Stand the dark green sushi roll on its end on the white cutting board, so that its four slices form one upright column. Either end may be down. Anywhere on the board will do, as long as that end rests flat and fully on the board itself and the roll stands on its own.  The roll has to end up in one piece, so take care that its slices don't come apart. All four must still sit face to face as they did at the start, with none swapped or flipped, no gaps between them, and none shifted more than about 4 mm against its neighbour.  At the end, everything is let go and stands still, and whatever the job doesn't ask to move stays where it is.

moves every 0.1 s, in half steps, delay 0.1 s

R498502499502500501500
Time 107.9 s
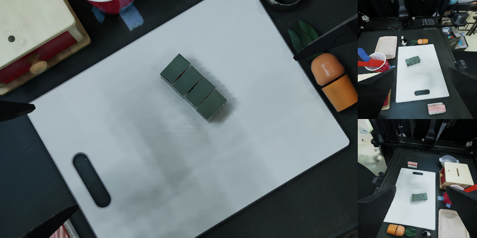C586 R518597281440564452436497577087 L475605252569565531542499409086

R495510497509496501500
R492520494516492501500
R488530492522486503500
R485536490529482503500
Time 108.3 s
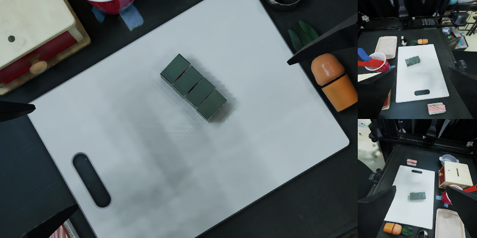C586 R516602280442569456431488572087 L475605252569565531542499409086

R482546488538478504500
R480554487543474504500
R481560485545470504500
R481566485549466502500
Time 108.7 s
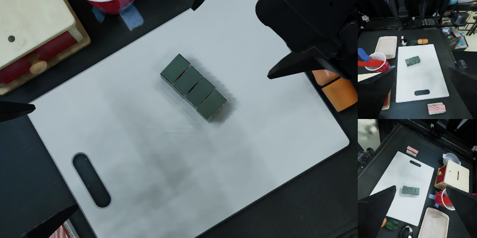C586 R513613277448579468420468550087 L475605252569565531542499409086

R481570485552462501500
R483574486553458499500
R486576488553454497500
R487574491554452495500
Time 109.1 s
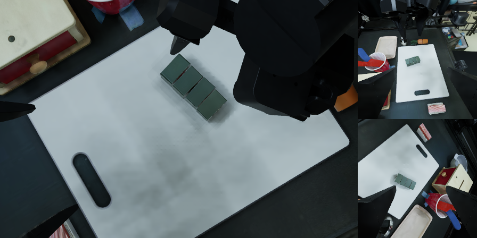C586 R509628274457589484410458510087 L475605252569565531542499409086

R490574493552452494500
R493574496550452493500
R495572497548450489500
R497568498547452488500
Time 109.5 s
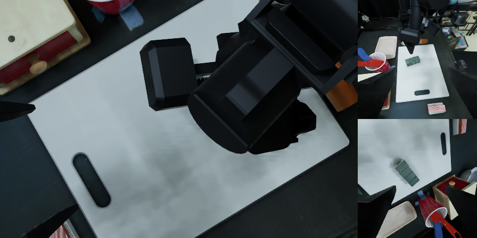C586 R508641274465594501410467471087 L475605252569565531542499409086

R498562499542454487500
R502558501538458487500
R502548501532462488500
R502540501527466489500
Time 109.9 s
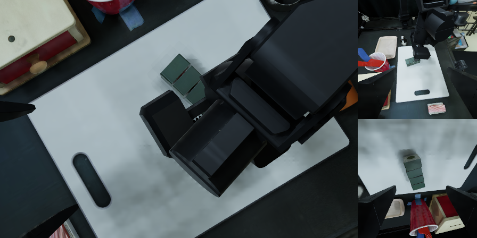C586 R508653274472594516422487439087 L475605252569565531542499409086

R502532501521472490500
R500524500514480493500
R499514502509490497500
R500506500
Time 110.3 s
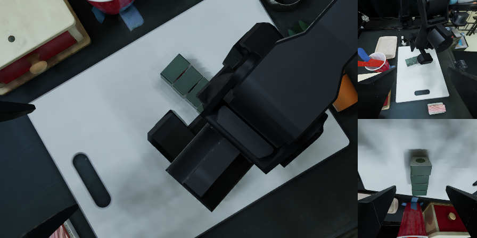C586 R509658274474594523431499427087 L475605252569565531542499409086

hold
hold
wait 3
R497508501
R498518503
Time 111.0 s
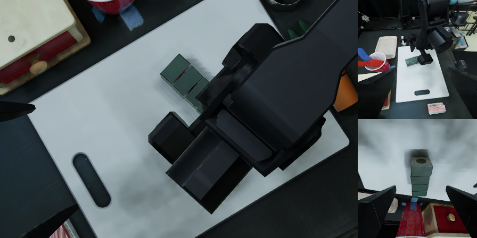C586 R509659274474594523432499427087 L475605252569565531542499409086

R498520503
R498518503501500498491
R498516503500500500491
R498516503
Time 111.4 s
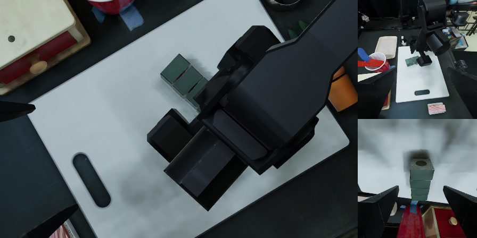C586 R508663275474594523431499427078 L475605252569565531542499409086

R498514503
R498510503500500500488
R498512503501500498489
R497510501
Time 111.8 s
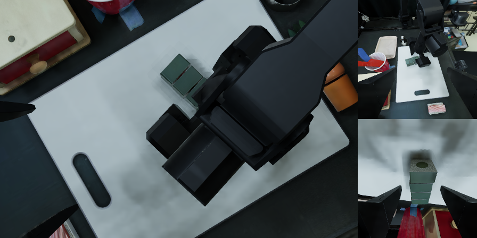C586 R508665275474594524431499427066 L475605252569565531542499409086

R498510503
R498508503
R498510503
R499504502
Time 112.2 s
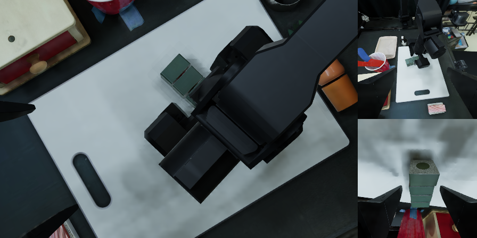C586 R507667276474594524431499427065 L475605252569565531542499409086

R499506502500500500485
R499508502500500500485
R499508502
R499508502
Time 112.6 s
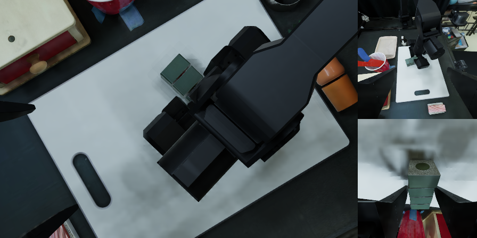C586 R507668276474594524431499428052 L475605252569565531542499409086

R498510503
R498510503
R498510503
R499506502
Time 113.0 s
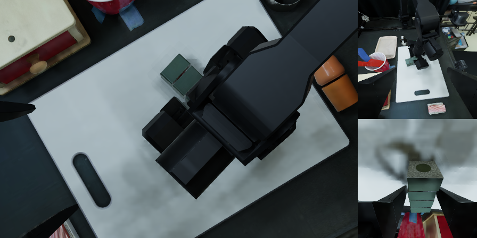C586 R506670277474594524431499428049 L475605252569565531542499409086

hold
hold
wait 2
R501498498500500500495
R500500500500500500495
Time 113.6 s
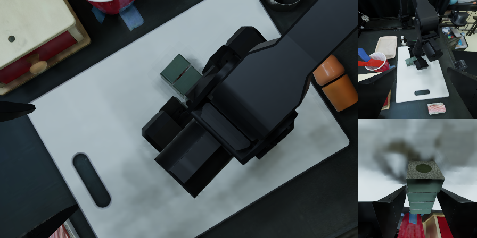C586 R506670277474594524431499428047 L475605252569565531542499409086

R500500500500500500490
R502500501500500500490
R501500498500498500490
R500500500500500500490
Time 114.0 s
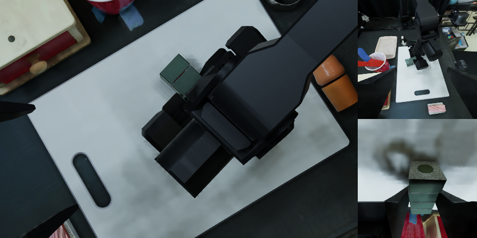C586 R506670277474594524431499427035 L475605252569565531542499409086

R499498502500500500490
R500500500500500500490
R501500498500500500495
R500500500500500500495
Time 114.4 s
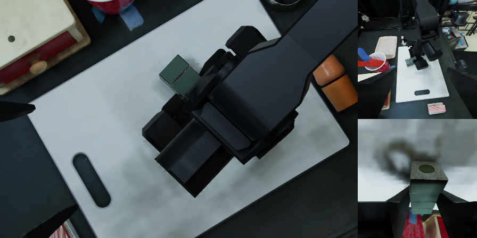C586 R506670277474594524431499427033 L475605252569565531542499409086

R499492502497502501495
R500486500494504501505
R499482497487512506500
R499482497481518507500
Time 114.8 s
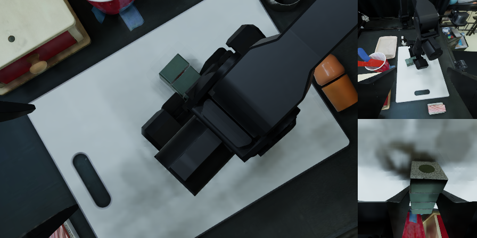C586 R506668277473594521429496429033 L475605252569565531542499409086

R499482494476522508500
R497482493473524508500
R498484489470526509500
R499484487468526508500
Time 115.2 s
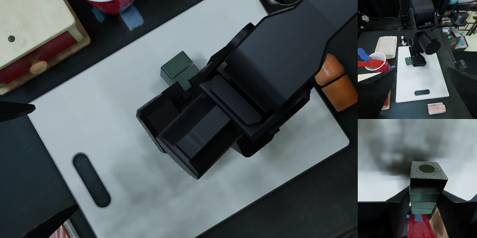C586 R506664275470595508420480444033 L475605252569565531542499409086

R497484486468524508500
R496486485467524507500
R495486482467524507500
R496486481468522505500
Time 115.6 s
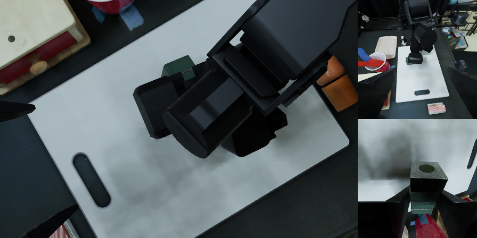C586 R505662272465593491413464468033 L475605252569565531542499409086

R496488478466520504500
R494488479465522503500
R494490479465522503500
R496490478465520503500
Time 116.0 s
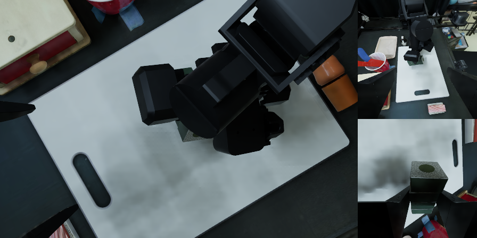C586 R504660268460589477411457488033 L475605252569565531542499409086

R495490475466518501500
R495492475464518500500
R496494485478512500500
R496496488479510498500
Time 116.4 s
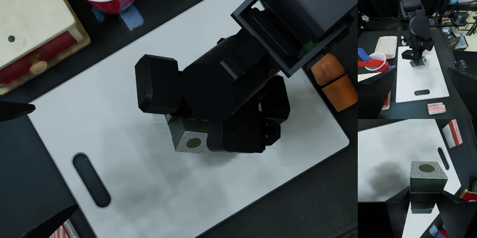C586 R503659263456582463411456509034 L475605252569565531542499409086

R495494482474510500500
R496496485477510499500
R497496486477510499500
R496496488475510498500
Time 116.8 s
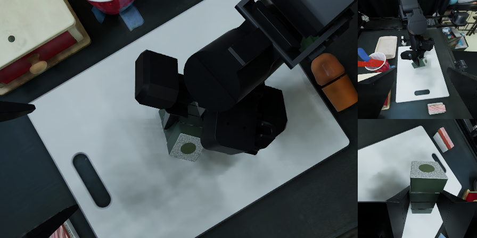C586 R503658261454576455411458520034 L475605252569565531542499409086

R498498484475508498500
R497498486477508499500
R496496488477508499500
R498498489478506497500
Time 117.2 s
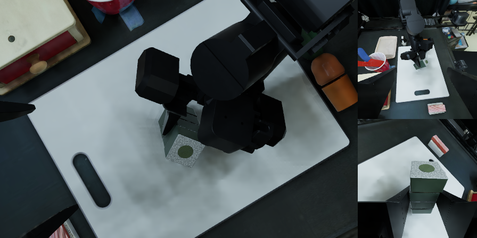C586 R502658258451567444413464533034 L475605252569565531542499409086

R497498491482506498500
R498500492483506496500
R498502492481506497500
R499502490478504497500
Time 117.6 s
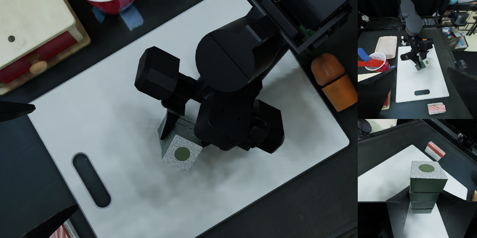C586 R502658256450562439413470540034 L475605252569565531542499409086

R497502493482504498500
R498500492479504496500
R498500492472506496500
R499502494474504495500
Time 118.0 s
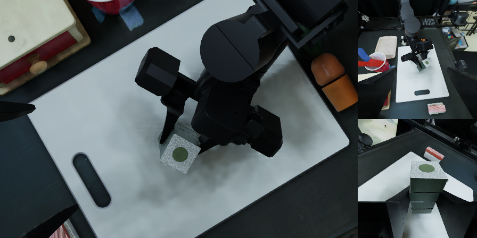C586 R501658254449551430415481548034 L475605252569565531542499409086

R499502494470504495500
R498502496466504494500
R502504497467504492500
R500502500470502495500
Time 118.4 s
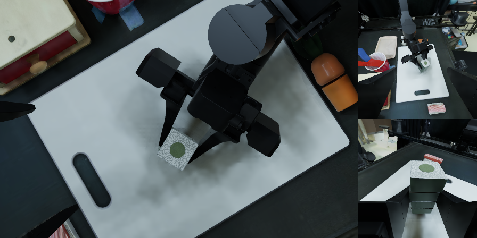C586 R501659253449537422416495553034 L475605252569565531542499409086

R500504500483502496500
R501502498494500498500
hold
hold
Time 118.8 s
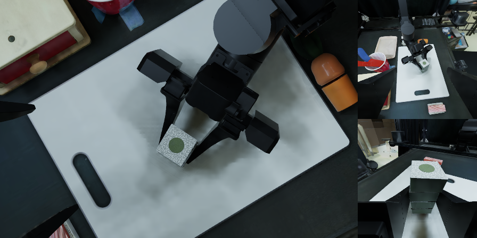C586 R501659253449533421416499554034 L475605252569565531542499409086

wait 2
R500504500
R500506500
R499508502
R499508502
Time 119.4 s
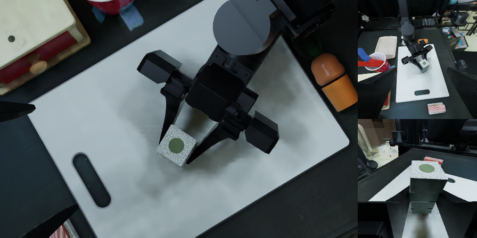C586 R501660253449533421416499554034 L475605252569565531542499409086

R500510500
R501508498
R500510500
R500506500
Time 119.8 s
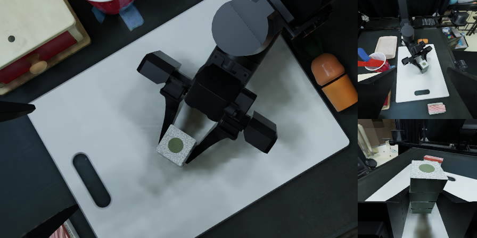C586 R501662253449533421416499554034 L475605252569565531542499409086

R500506500
R502510501
R502508501
R502506501
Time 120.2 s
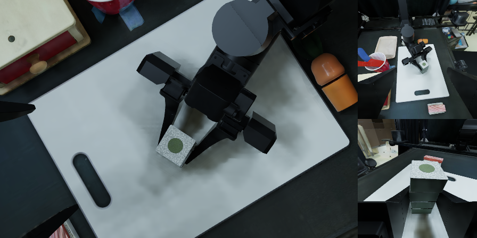C586 R500662253448532421416499554034 L475605252569565531542499409086

R502504501
R502504501
R502506501
R502506501
R502504501
R501504503
hold
R500502500500500500540
R501502498500500500540
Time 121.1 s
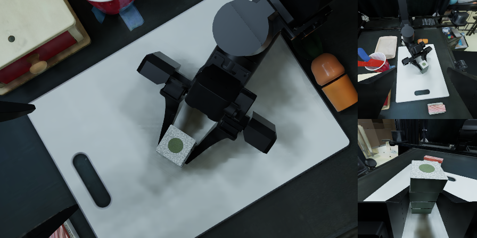C586 R501663254449533421416499554056 L475605252569565531542499409086

R502498504500500500540
R502486504499500502519
R507486512499500502505
R509486516
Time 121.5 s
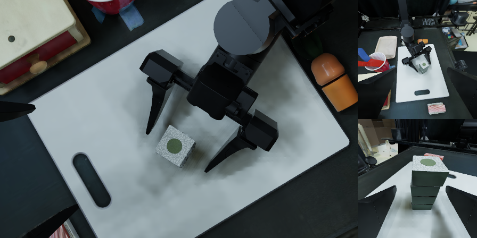C586 R502662255449534421416499554086 L475605252569565531542499409086

R513484520
R513480520
R513478520
R509482516
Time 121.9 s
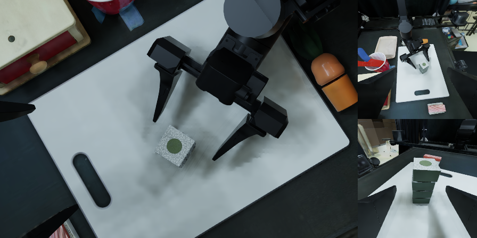C586 R504659259449533421416499554086 L475605252569565531542499409086

R508480513
R508478513
R509472516
R509472516
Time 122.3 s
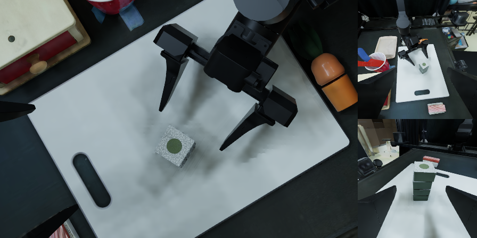C586 R506655262449533421416499554086 L475605252569565531542499409086

R507478512
R502488504
R500494500
R498496499
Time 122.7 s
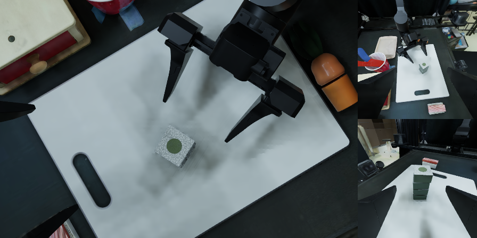C586 R507653263449533421416499554086 L475605252569565531542499409086

R498496499
R498494499
R498494499
hold
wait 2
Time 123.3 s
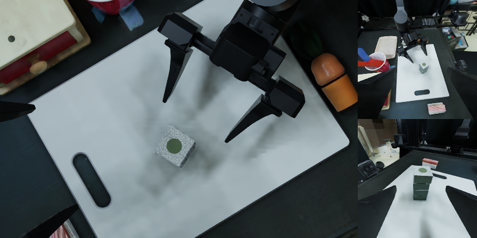C586 R507653263449533421416499554086 L475605252569565531542499409086

hold
hold
hold
hold
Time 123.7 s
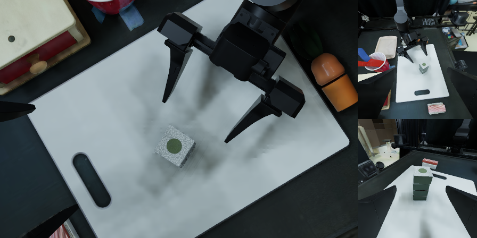C586 R507653263449533421416499554086 L475605252569565531542499409086

hold
hold
hold
hold
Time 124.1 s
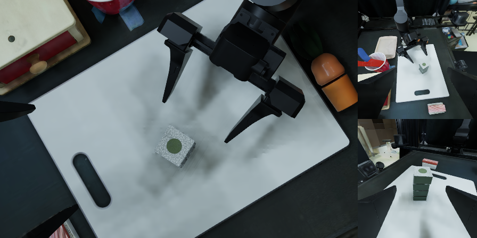C586 R507653263449533421416499554086 L475605252569565531542499409086

hold
hold
hold
hold
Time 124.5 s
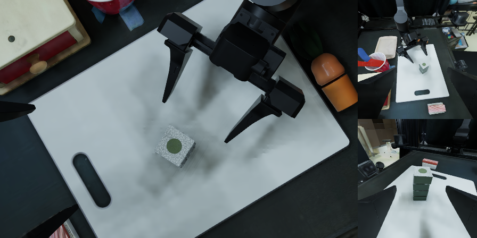C586 R507653263449533421416499554086 L475605252569565531542499409086

done
